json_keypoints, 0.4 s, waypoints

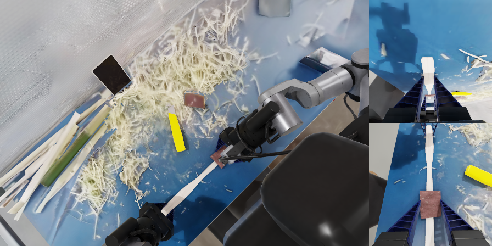R 190 -30 14, 1 62 -78, 100 0 1, 51. L 192 219 12, 0 -38 -92, 100 0 0, 26. Camera 231 95 979, 13 -11 -98, -69 -72 -1
{"right": {"points": [189.0, -104.7, 108.2, 154.2, -30.0, 14.0, 225.6, -30.1, 14.5]}, "left": {"points": [192.2, 265.2, 123.3, 215.5, 219.2, 12.4, 169.3, 219.3, 12.3]}}

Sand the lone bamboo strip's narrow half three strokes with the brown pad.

{"right": {"points": [189.6, -128.3, 108.0, 174.6, -55.8, 12.3, 205.7, -55.9, 12.4]}, "left": {"points": [192.2, 265.6, 123.5, 202.2, 220.3, 12.4, 182.2, 220.3, 12.4]}}
